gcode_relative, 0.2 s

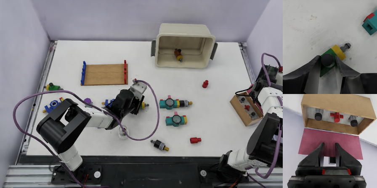R 295 -495 124, 33 -59 -74, 86 51 -3, 26. L 325 52 52, 72 -48 -50, -56 -83 0, 23. Camera -184 49 954, 52 -1 -85, -1 -100 1

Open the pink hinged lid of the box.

T1 G91 G1 X-0.1 Y0.3 Z-0.3 A0.0 B-0.2 C0.0 S24.6
T2 G91 G1 X0.0 Y0.0 Z0.0 A0.0 B0.0 C0.0 S0.0
